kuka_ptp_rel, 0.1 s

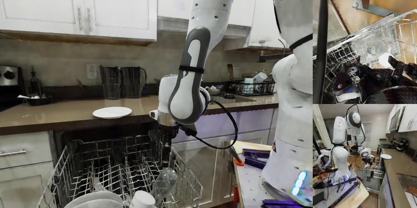R joints 10 18 -7 -156 12 177 -23, 402 -6 -122, 5 -2 -100, -26 96 -3, 84. Camera 235 527 245, 36 -91 -23, -93 -37 0

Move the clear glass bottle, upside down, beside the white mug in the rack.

PTP_REL {A1 0.34, A2 -1.10, A3 -0.72, A4 -0.16, A5 -1.64, A6 -0.89, A7 1.23}
